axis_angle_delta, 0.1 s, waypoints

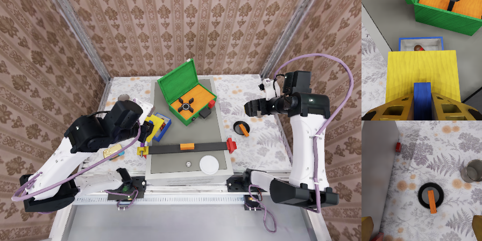R 270 -311 302, 56 12 -82, 22 -98 0, 93. L 174 146 322, 55 -33 -76, -50 -87 1, 14. Camera -108 3 845, 50 3 -87, 0 -100 -3

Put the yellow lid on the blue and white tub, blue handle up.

right position: -0.1 0.0 -0.1; rotation: -0.47 0.76 0.44 0.4
left position: 0.6 -0.2 -0.4; rotation: 0.20 -0.24 0.95 1.0; gripper: 0.0
